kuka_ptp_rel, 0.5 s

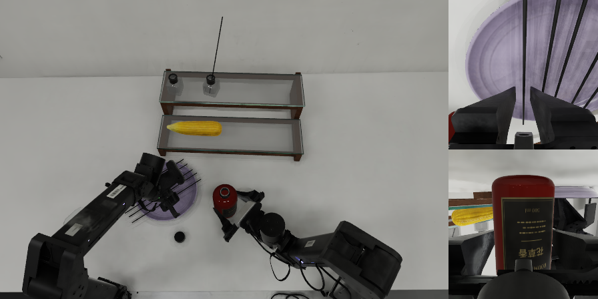R joints 51 98 21 67 2 -1, 265 7 66, 64 74 -19, -76 65 0, 69. L joints -18 91 55 -38 12 36, 296 167 25, 19 -28 -94, 82 57 0, 18. Camera -10 -7 906, 47 1 -88, -1 -100 -2

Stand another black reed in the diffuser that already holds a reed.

R: GRIP(28.3)
L: PTP_REL {A1 0.44, A2 0.37, A3 0.14, A4 0.00, A5 0.52, A6 0.45}
L: GRIP(0.0)
